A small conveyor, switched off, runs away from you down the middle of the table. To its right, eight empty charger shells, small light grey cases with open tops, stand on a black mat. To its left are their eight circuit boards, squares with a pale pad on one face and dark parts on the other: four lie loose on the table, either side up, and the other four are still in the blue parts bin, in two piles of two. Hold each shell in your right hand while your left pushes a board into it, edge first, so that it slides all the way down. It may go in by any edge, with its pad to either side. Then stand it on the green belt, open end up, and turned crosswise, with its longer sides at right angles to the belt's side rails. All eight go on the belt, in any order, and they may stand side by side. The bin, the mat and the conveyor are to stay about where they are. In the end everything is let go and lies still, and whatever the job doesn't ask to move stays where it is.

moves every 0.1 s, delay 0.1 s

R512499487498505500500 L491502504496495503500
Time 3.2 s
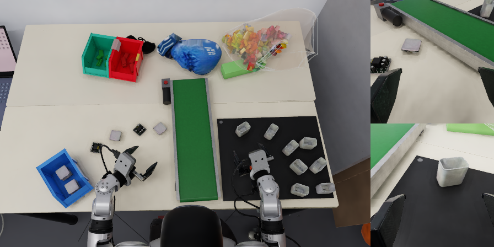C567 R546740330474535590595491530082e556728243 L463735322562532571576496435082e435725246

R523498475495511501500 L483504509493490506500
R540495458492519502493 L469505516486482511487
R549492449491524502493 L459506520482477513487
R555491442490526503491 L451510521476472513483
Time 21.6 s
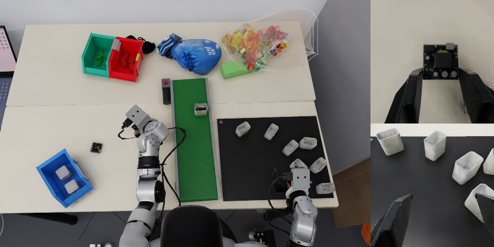C567 R580736307493550586600503506067e566718231 L454741348455581538566501575036e468711287

R575502452495504498496 L502500500
R574503451494504498500
R563502457495504498500 Le506498500
R554501461495504499500 Le507498500
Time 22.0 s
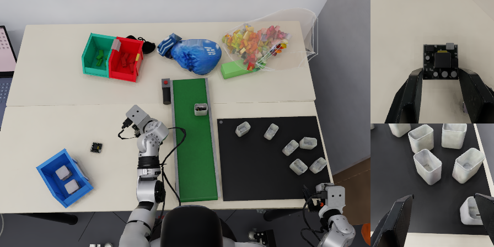C567 R602738294494555583600502506064e570711227 L455741348457582538566500575036e469710287

R534500474497504499500
R520498483499504499500 L497499501
R510496491501503499500
R508495493501503499500
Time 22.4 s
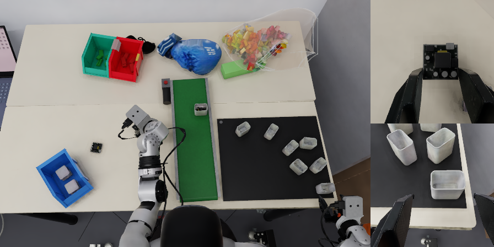C567 R608739289494558582600502506064e572708228 L455741348457582538566500575036e470710287

R508496493501503499500
R508496493500503499500
R507497494
R504498496
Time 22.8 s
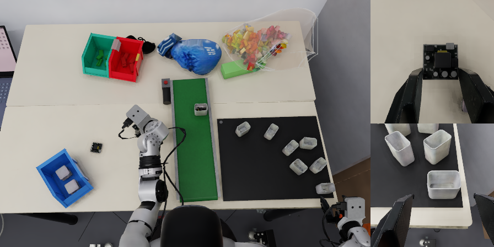C567 R610738287497557582600501504064e572708228 L455741348456581538566500575036e470710287

R502498499
hold
hold
hold
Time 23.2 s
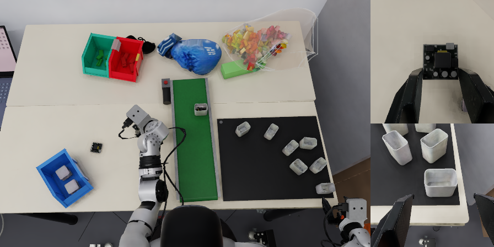C567 R610738287497557582600501503064e572708228 L455741348457582538566500575036e470710287

hold
R499509507 L501490501501505504490
R499518514 L502479502501511508490
R499528520 L505472506500524514490
R499534520 L507473508497534517490
R498531515 L509476510495542519490
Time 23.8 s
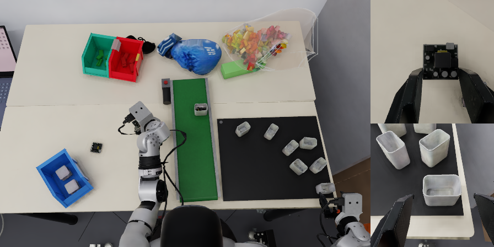C567 R610743293497556583600501503064e572710233 L455734349455576546578508562036e469709288

R498525509 L512481509493545520490
R498517504 L514486508492546522490
R498511504 L516489508493546522490
R498507502499499500488 L516491507493545523490
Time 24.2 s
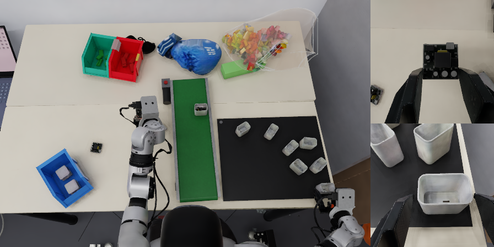C567 R610749296497557582600501503064e572712238 L458726353466570563593533514036e461704290

R497505502500499500488 L517494507494545522490
R497504501500499500473 L517496505495545523490
R497503502500499501479 L518498504497545523490
R497503502500499501486 L517497502499545524490
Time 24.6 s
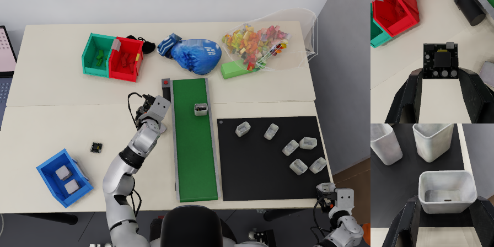C567 R610750296498557582600501503046e572713239 L463721356487566574569559459036e447693290

R497502502500499501486 L516495502501544523490
R498489499502499500486 L515492500504544523490
R498475497505500501490 L515490499506544523490
R487456501508496501490 L515487496509545522490
